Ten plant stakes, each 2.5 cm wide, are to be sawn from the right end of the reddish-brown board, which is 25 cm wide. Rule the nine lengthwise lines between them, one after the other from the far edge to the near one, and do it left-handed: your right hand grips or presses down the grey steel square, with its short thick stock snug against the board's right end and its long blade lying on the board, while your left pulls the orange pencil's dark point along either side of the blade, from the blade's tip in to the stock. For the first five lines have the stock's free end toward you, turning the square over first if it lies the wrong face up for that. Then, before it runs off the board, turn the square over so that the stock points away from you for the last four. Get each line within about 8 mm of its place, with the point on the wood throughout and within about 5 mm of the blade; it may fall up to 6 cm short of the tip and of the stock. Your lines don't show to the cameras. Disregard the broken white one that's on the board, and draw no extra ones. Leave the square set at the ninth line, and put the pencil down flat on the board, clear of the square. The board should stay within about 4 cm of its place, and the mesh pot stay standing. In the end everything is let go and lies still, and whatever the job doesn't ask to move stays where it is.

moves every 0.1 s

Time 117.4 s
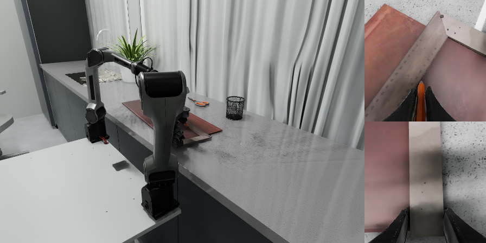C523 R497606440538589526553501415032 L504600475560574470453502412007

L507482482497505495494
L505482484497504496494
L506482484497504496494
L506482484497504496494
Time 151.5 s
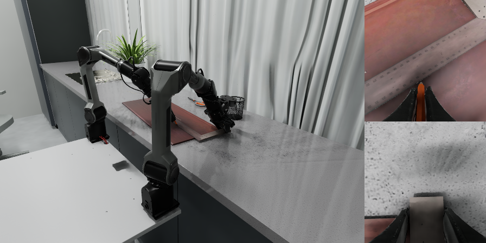C523 R547607472544585529553502415032 L492600482563578498496501400007

L504493488499502497494
L505492487499502497494
L506492485499503497494
L507492484499503497494
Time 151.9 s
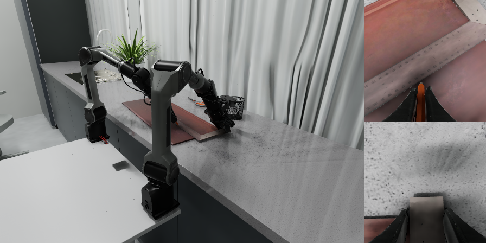C523 R547607472544585529553502415032 L494600479563577497495501400007

L504492487499503497494
L504492487499503497494
L505491487499503497494
L506491485499503497494
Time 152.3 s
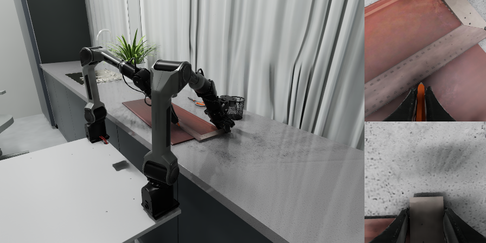C523 R547607472544585529553502415032 L495600477564577496493501400007

L506491484499503497494
L504491487499502497494
L504491488499502497494
L504491487499502497494
